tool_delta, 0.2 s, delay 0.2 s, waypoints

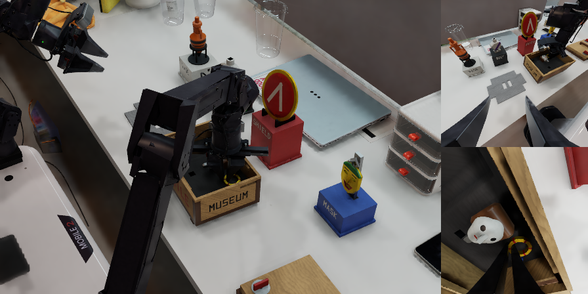R 11 837 858, 0 100 1, 100 1 -4, 7. L -270 690 1080, 85 53 4, 5 0 -100, 59. Camera 890, 0 66 75, 100 0 0

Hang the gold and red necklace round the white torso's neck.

R497499493499499499493 L500500500500500500501
